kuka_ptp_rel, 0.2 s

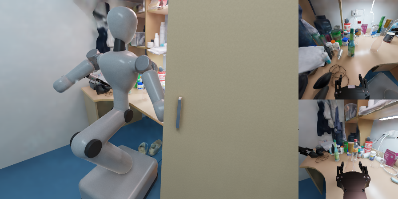R joints -23 35 -21 -134 19 8 4, 345 -17 388, 73 68 -5, 68 -73 1, 63. L joints 53 26 -56 -119 -24 24 -60, 261 412 313, 73 -36 -58, -44 -90 -1, 69. Camera -796 -711 769, 79 47 -39, 51 -86 0

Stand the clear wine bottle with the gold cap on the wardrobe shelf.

R: PTP_REL {A1 7.82, A2 -4.50, A3 -3.75, A4 3.13, A5 -0.44, A6 5.70, A7 -0.23}
R: GRIP(49.9)
